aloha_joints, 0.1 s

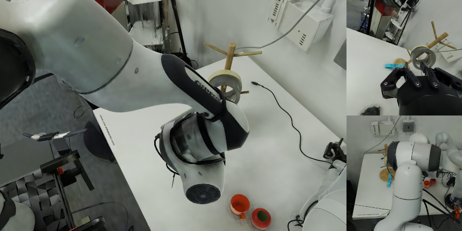R joints -11 28 -6 -123 98 116 -8, 633 8 213, 56 74 -37, 75 -27 60, 46. Camera 288 -407 865, 29 55 -78, 88 -47 0
[-0.199, 0.481, -0.103, -2.146, 1.704, 2.033, -0.132, 0.53]

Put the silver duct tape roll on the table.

[-0.209, 0.492, -0.097, -2.128, 1.719, 2.019, -0.136, 0.53]
